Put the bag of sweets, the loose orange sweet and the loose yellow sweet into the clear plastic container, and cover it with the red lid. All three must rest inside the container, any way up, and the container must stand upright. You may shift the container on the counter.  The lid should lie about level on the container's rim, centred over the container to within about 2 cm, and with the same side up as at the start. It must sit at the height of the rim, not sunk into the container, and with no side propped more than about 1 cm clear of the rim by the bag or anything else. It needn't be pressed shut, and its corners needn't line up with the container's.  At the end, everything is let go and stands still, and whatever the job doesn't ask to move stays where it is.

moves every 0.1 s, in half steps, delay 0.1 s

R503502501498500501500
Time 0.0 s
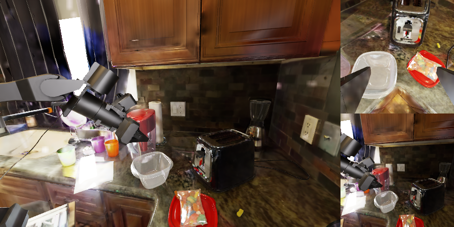C515 R474544352564565541553501415086

R510506501492496502500
R521510500485492502500
R532516500479488503500
R542524501473484506500
R551530501470478508500
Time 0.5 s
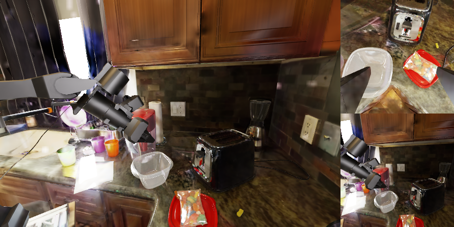C515 R479547352560571537558493419086

R557540500466474510500
R563546497466472513500
R565556493465468515500
R565562488466464517500
R563570485469462518500
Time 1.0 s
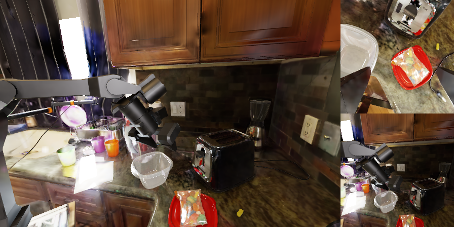C515 R493559351543586527578480440086

R561576482471462519500
R556582477476462518500
R550584474480462521500
R542582474484464521500
R535578473488466519500
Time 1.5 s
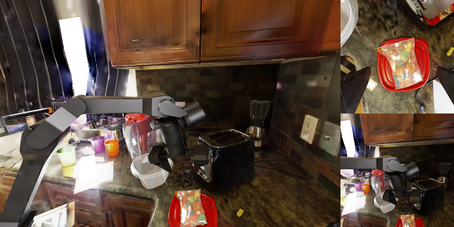C515 R507579346520596518595486473086

R526574474491468517500
R519564477495472515500
R514552480496478514500
R509540483497484511500
R506522490499492505500
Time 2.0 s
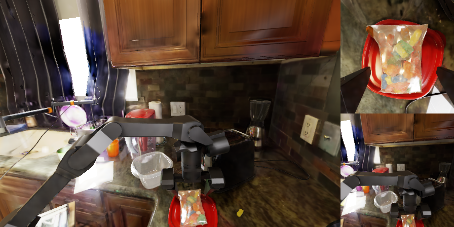C515 R512596340502599515600498497086

R502510496
hold
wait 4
R499510503
R498524501500504500500
R498530504500506500500
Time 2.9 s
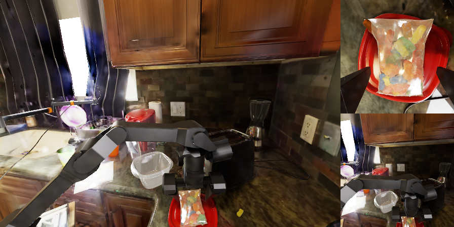C515 R513599339500599514600500499086

R497522502500506500500
R499520503
R500526500
R500530500
R499526498
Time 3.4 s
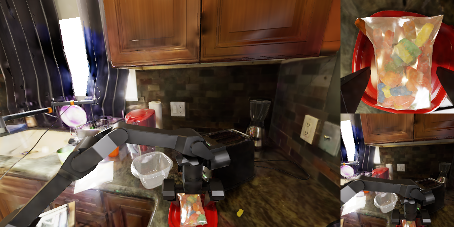C515 R512605340501599515600500496086

R500516500
R502510499
R502506499500500500475
R499502498501500502475
R500500500500500500488
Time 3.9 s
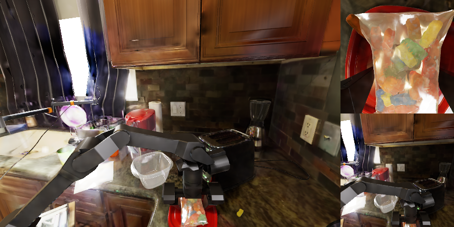C515 R512609340501599515600500496072

R499500498498500501492
R499500498498500501492
R500502500500500500492
R497480502
R494458501
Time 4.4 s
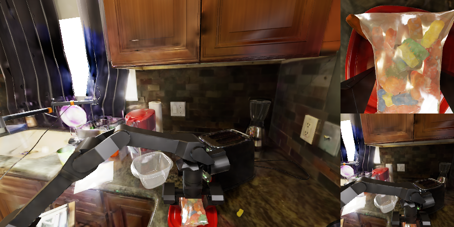C515 R512608339501599514600500496070

R478428510500512500490
R455412519500524500490
R439412526500530500490
R432416527502532499490
R446436522502526499490
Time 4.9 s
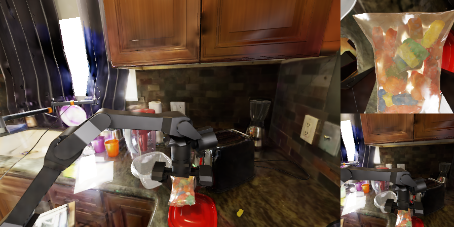C515 R503590343502599514598501481069

R461452516500520500490
R481476506500510500490
R492490502
R499498498
hold
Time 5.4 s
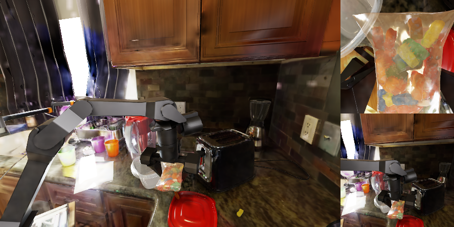C515 R496582346504599514595500469069

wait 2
R500500504500502500490
R496500514498506501490
R489502529498512501490
R481504543499520503490
R474504552499524503490
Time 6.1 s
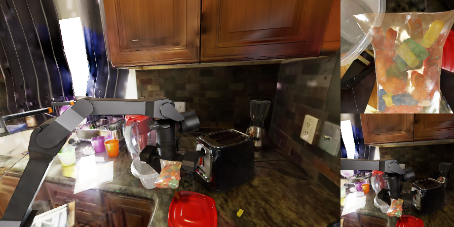C515 R494582350504599513593500464069

R471504558500528500490
R465504564500530500490
R461504566500534500490
R459504565500534500490
R458504560500532500490
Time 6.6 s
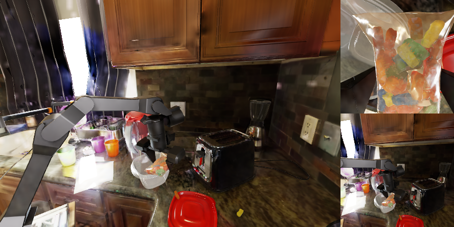C515 R485584367507599511579501439069

R460504555502530499490
R461504550502528499490
R467502539502522499490
R475502528503516501490
R484502516503510501490
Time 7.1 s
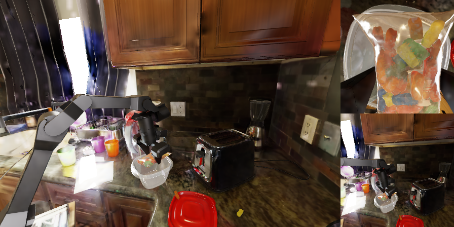C515 R476584378510599510566501424069

R494500506
hold
hold
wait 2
R500514500503500494490
R501526502507500489490
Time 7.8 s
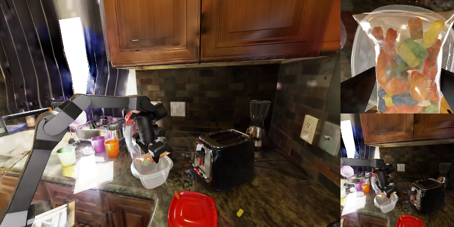C515 R475584379511599510563501422069

R503530501511500487490
R503522501507500489490
R503522501507500489490
R501524502509500488490
R501530502511500487490
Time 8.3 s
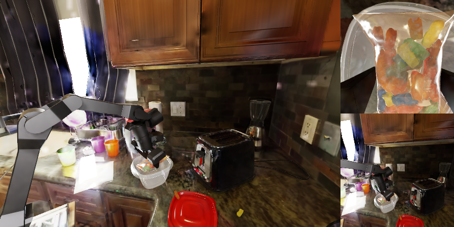C515 R475591379520596518563501423069

R501522502507500489490
R503522501507500489490
R503524501509500488490
R501528502511500487490
R500522500508500491490
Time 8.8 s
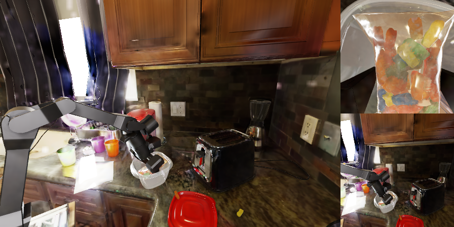C515 R475597379530592525563500423069

R500516500504500495490
R500512500
R500508500500500500514
R500506500500500500510
R500502500500500500507
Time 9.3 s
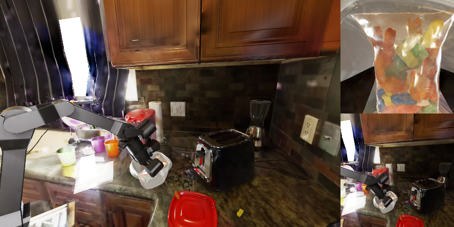C515 R476600380534590528563501423083

hold
hold
hold
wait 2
R499486498
R499470498
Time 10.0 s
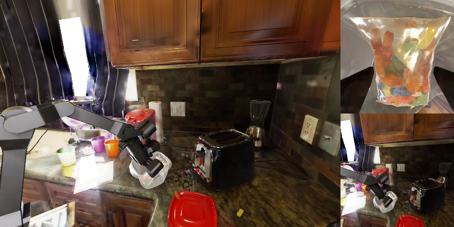C515 R476600379533590528563501423078

R503438498
R506420494
R522416478501512502460
R538422462501522502460
R548434452500526504461
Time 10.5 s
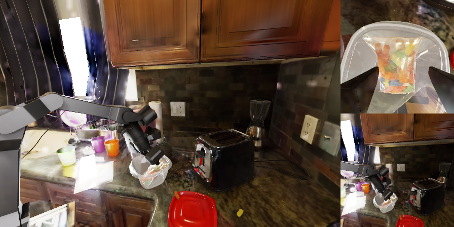C515 R478584377534590527560501420054

R547444450500526504483
R537460460502520503500
R529472470501516502500
R515486487500506500500
R506494494
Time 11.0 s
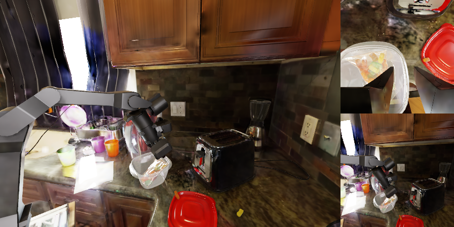C515 R488573367536591521545503411026

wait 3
R502502499501502502500
R503506498500510504500
R509512495501520506500
R511520491503528510500
R516526488504536511500
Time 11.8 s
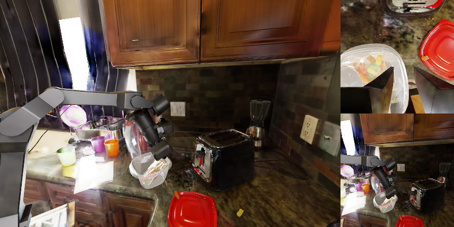C515 R490575366534592518534505406026

R518530487503542514500
R519534485502550515500
R520538482502554515500
R520540479501556513500
R520540479502558512500
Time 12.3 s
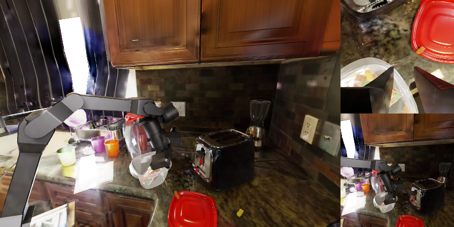C515 R494583363529596507496508400026

R519542480500560512500
R518540478499558510500
R515538478498556508500
R513536479499552505500
R512534481499546505500
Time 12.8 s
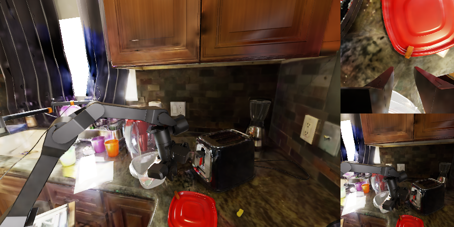C515 R498593358520598493449505414026

R511532482498542504500
R507524484498534504500
R505518488497526502500
R503510494498514501500
R502504496
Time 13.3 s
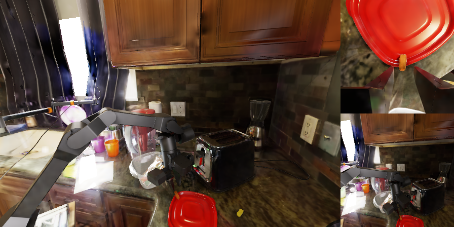C515 R500599354514598486425501433026

hold
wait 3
R500512500500504500500
R500526500498508501500
R500532500498510501500
R501530497500510500500
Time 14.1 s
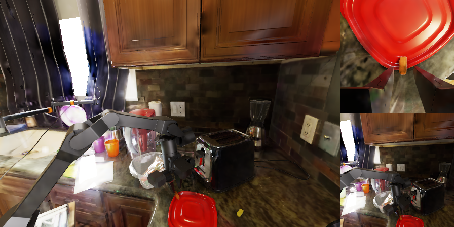C515 R500603354513598484423501437026

R502524499500508500500
R500516500
R500510500
R500504500500500500479
R500500500500500500479
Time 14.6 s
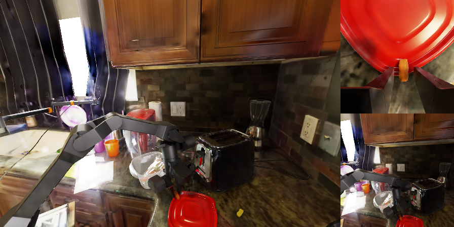C515 R500607354513598484420500440019

R501500502500500500492
hold
hold
hold
R502480499
R499464498
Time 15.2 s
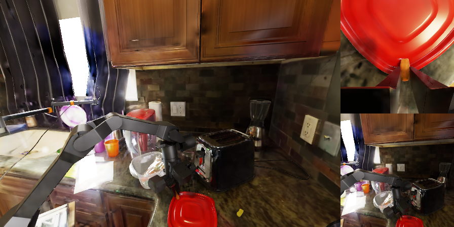C515 R501607354513598484420501440009

R498432501
R497412502
R486404520502492496491
R473410538506484494491
R463426556507476492491
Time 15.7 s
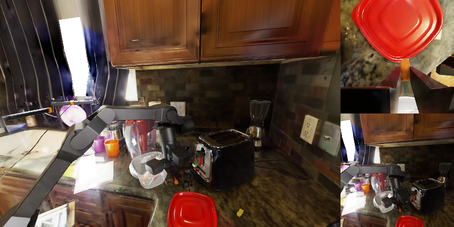C515 R499589356514598485422501438009

R459436565507470492491
R467456551506476494491
R476468539504484495491
R489484518503494498491
R495494507
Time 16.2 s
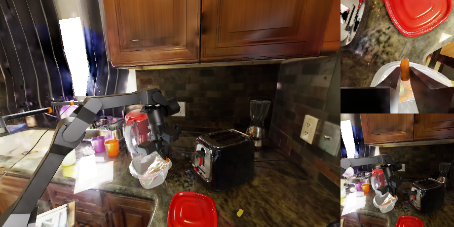C515 R491577368521597493435509425009

hold
hold
hold
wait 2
R497504502498494501491
R484518509498480504491
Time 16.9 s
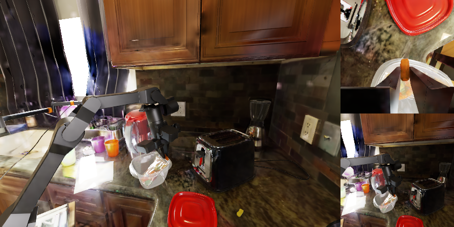C515 R491576369521597494435509424009

R469534518496462509491
R452548525495444512491
R440558525494434513491
R435562523495430512491
R431560516498432513491
